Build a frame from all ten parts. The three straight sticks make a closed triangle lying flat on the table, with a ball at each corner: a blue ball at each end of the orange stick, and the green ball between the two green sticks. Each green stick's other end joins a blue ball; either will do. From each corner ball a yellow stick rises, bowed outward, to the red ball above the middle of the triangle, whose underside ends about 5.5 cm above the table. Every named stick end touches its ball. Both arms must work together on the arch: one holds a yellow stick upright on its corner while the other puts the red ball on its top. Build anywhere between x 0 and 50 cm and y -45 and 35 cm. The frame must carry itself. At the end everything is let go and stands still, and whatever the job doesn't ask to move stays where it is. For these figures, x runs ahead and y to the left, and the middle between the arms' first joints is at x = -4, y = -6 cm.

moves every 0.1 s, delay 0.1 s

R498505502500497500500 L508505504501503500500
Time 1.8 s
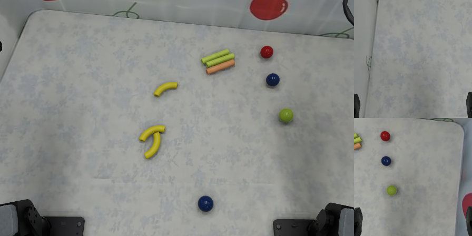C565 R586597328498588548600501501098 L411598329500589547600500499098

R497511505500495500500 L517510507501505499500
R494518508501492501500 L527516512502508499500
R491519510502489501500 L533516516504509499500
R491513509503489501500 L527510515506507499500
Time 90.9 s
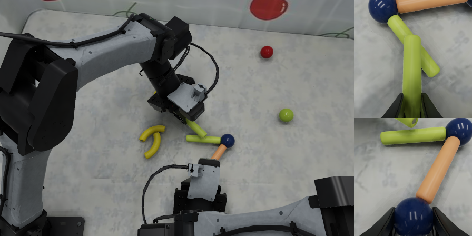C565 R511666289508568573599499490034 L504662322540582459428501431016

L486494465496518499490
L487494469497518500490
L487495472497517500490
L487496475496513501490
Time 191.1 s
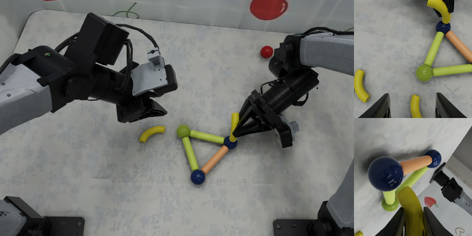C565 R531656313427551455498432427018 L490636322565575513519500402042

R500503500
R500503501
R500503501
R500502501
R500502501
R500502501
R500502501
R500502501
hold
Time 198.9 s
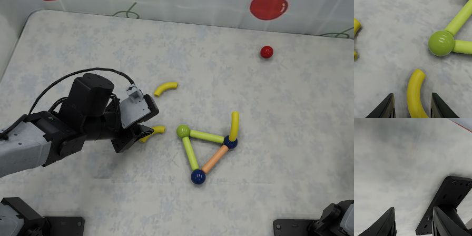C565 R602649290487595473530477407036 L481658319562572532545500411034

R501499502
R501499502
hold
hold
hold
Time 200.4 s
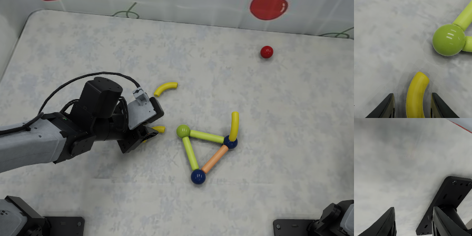C565 R603649290487595473530478407036 L483665320562572531545499411034

L503510500
L501511499
L500510499
L501509499
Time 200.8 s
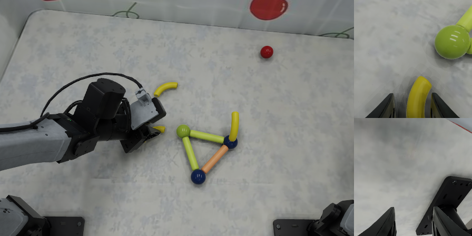C565 R603649290487595473530478407036 L484667321562572531545499411034

L500508498
L499506497
L499505497
L499505497
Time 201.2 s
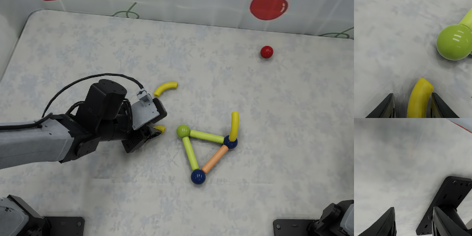C565 R603649290487595473530478407036 L485668321562572531545500411034

L498505497
L498505496
L498504497
L499502499
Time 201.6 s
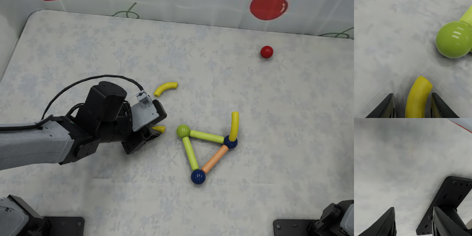C565 R603649290487595473530478407036 L484669320562572532546500411034

hold
hold
hold
hold
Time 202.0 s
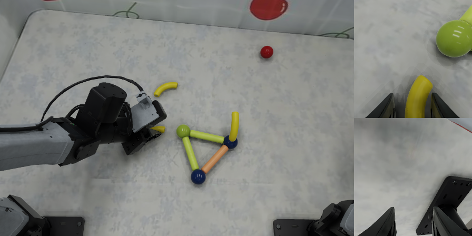C565 R603649290487595473530478407036 L484669321562571533546501411034

hold
R500498500502498500500 L500501499499500500473
R500495501505496500500 L500500499499500500473
R500491501509493500500 L500490499499500500488
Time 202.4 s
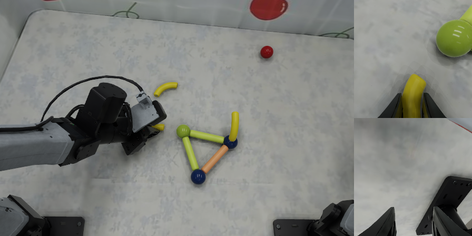C565 R603649290487596474531479407036 L484669321562572533546501411017

R500488501512490500500 L500479499499500500491
R500486501514487499500 L500477499495495502491
R499486502515485499500 L502476501492490504491
R499485502516484498500 L502482501487486506490
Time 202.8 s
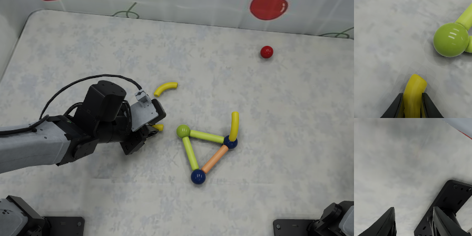C565 R603644291491599487539491408036 L485664320560573532549498413017

R499486502516483498500 L499489498483482508490
R499486502515482497500 L497491496481480509490
R499487503515481496500 L496492493480479510490
R499487504515481495500 L496494492480478511490
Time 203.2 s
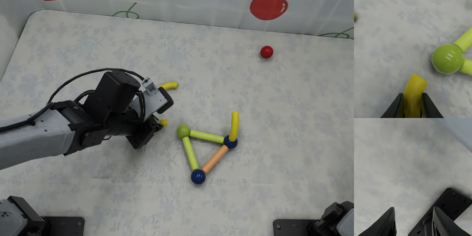C565 R603638290496600502552503415036 L487660320551581529562489422017

R500487505515481493500 L495497490479478512490
R500487506514481492500 L496498488479478512490
R500487506513481491500 L496497488479478512490
R497488505512480491500 L496495487479478512490
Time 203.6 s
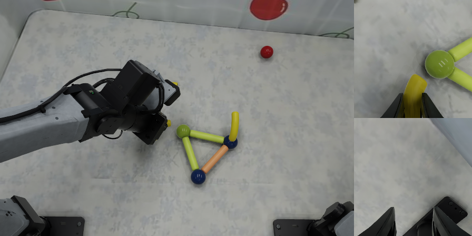C565 R602633290502599515566510425036 L490658318539590521576481438017

R495487504512480490500 L497494486479478512490
R481492500508480494500 L496494484480479512490
R469498496503481497500 L496495483480480512490
R468503495499485501500 L494496485484483511490
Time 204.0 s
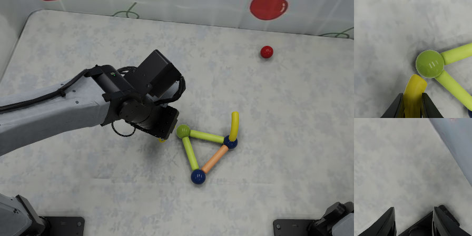C565 R598629289508596526579510439036 L493656316529595511588478458017

R464508491495488503500 L494495485484484510490
R463511488493492503500 L496494484484485510490
R464512487492494502500 L497493486485486509490
R466512484492498500500 L499493484485486509490
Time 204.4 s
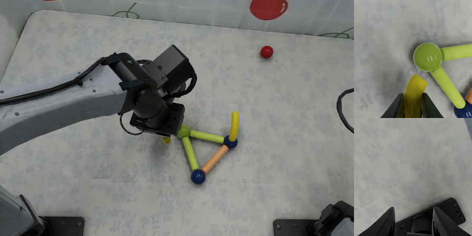C565 R584629286501597524589510456036 L494655314521598503594481473017

R467511484492501498500 L498493482484485509490
R471511485492503498500 L498493482485486509490
R472510486494506496500 L498493482484486509490
R473510487496509494500 L499493481483486509490
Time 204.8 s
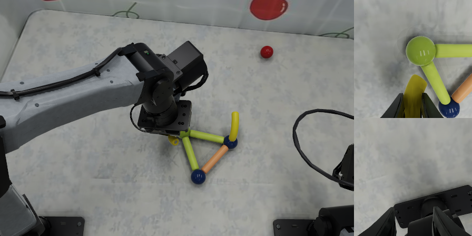C565 R572631281498599517595507469036 L496654312516598494598483488017

R473510489497508493500 L498493482484487509490
R474511491498510492500 L498493481483486509490
R474511491500511490500 L498492480483486510490
R475510492502508491500 L498491481483486509490
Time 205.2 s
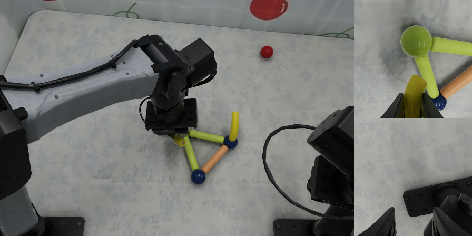C565 R561632277500599513597503476036 L499654310513598485599487501017

R472509493505506492500 L499491480483486510490
R467507495508505494500 L498491478482485510490
R465505497509502496500 L498491479483487510490
R460504498510500499500 L497492479482486510490
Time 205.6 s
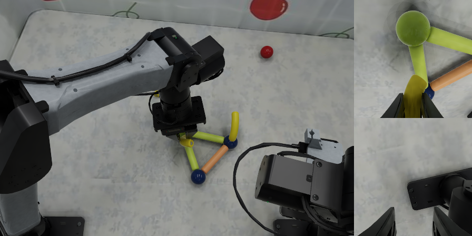C565 R552635272512599512598491480036 L502653307512596475599492515017

R457505498511498500500 L497491479482486511490
R460503497511496501500 L497491480482486511490
R457504496513495502500 L497491479482486511490
R456505496514494503500 L497490478481485511490
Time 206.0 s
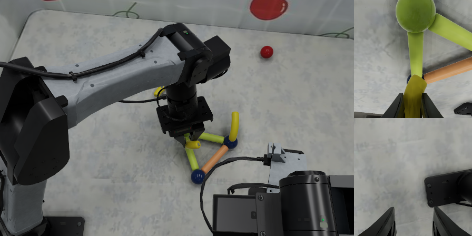C565 R538637268515597520598488486036 L505652304511592463596501530017

R459505497513493503500 L496490479482486510490
R457505497514493505500 L498490479481485511490
R456504497514491506500 L498490479480484512490
R462503497513492506500 L497490481482486511490
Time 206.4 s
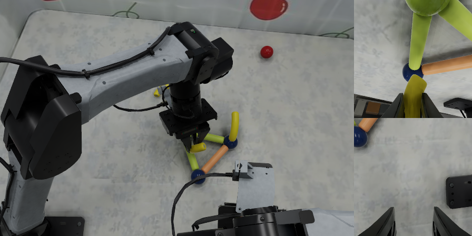C565 R528639265512595529599490494036 L506652302511588454591509540017

R465503498512493507500 L497490481480485511490
R468503499512493507500 L497489480479484512490
R473502500510495506500 L497489483482487510490
R475502501509495506500 L497489482480485511490
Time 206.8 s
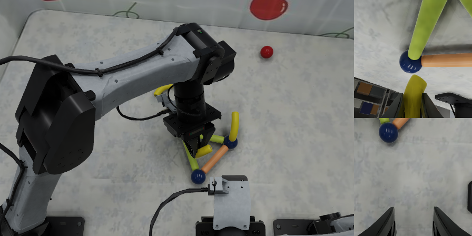C565 R518640262503592538600495503036 L509652298513581443584521550017

R478502501508495506500 L498488483479483512490
R482501501507496505500 L497489486481486511490
R487501502506497503500 L496490486480484511490
R491500503506498502500 L496490486478483512490
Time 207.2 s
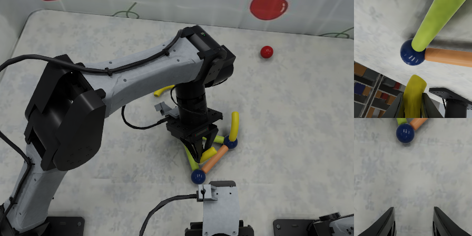C565 R514640261499591541600499505036 L511652296516575436578530555017

R493500503505498501500 L497490486476480513490
R494501503505499501500 L496493485473479515490
R494501503505499501500 L495495485472478516490
R496501502504499501500 L495495486472478515490
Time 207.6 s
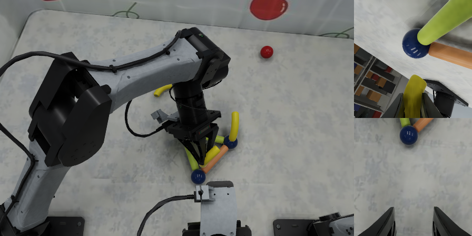C565 R513640262498590543600499506036 L512652294523566429566543562017

R497500502 L495496489476481513490
L497497492479484511490
L498498494482487509490
L497497494486490508490
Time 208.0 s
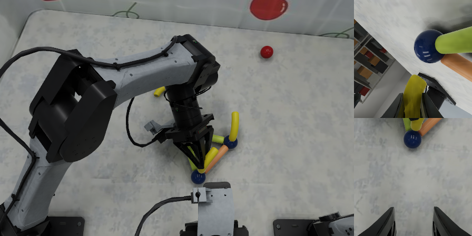C565 R512640262497589545600500507036 L512653293530556423552558562017

L496495494489493507490
L496493495491495506490
L496492496491496505490
L495492495491496505490
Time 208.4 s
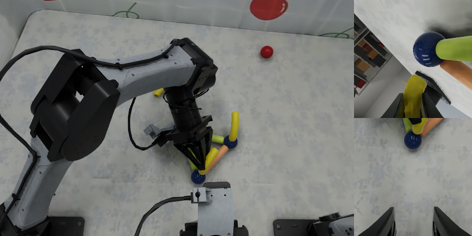C565 R512640262497589545600500507036 L512654292532554422549561562017

L495492495492497505490
L494493495492497505490
L494494495493498505490
L495496496495499504490
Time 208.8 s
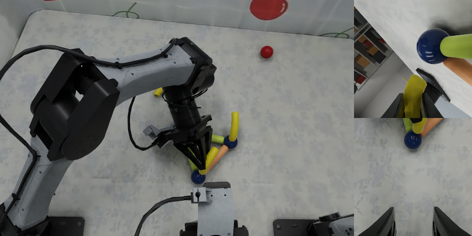C565 R512640262497589545600500507036 L512653292534550421546565561017

L496497496497500503490
L498498498
hold
hold
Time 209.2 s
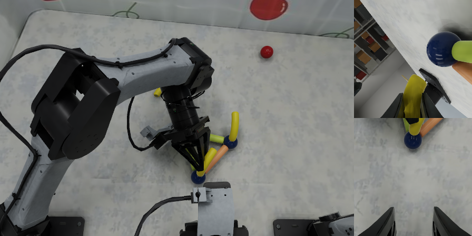C565 R512640262497589545600500507036 L511652291532549419544568559017

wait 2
L501503502
L501506503
L501509504
L501507504
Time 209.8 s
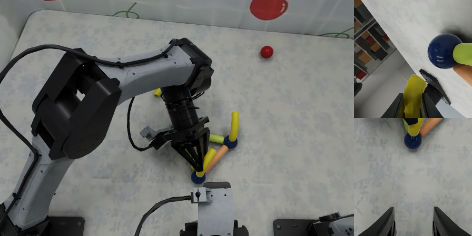C565 R512640262497589545600500507036 L511653291532548418543569558017

L501507504
L501506504502500498490
L502506504502500498490
L502506504502500498490
L502505503502501498490
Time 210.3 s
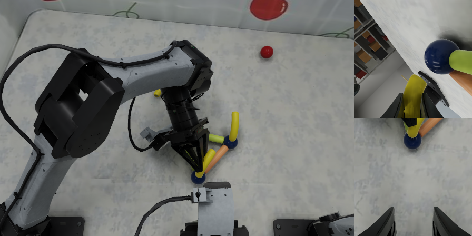C565 R512640262497589545600500507036 L511655291532548418542570557017

L502504504503501498490
L502503504503501497490
L502503503503501497490
L501502503503501498490
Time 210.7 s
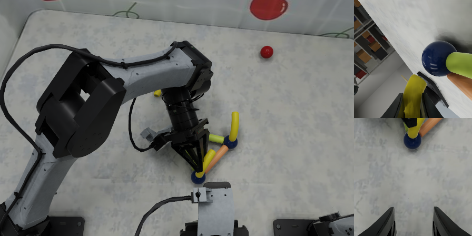C565 R512641262497589545600500507036 L511655291532548418543570558017

L500501502
hold
hold
hold
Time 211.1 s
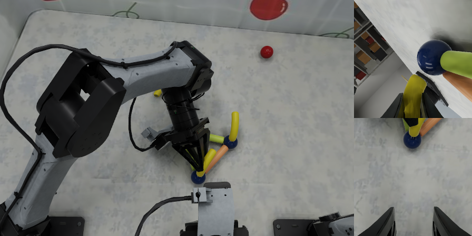C565 R512641262497589545600500507036 L511656292532549419544568559017

hold
hold
hold
hold
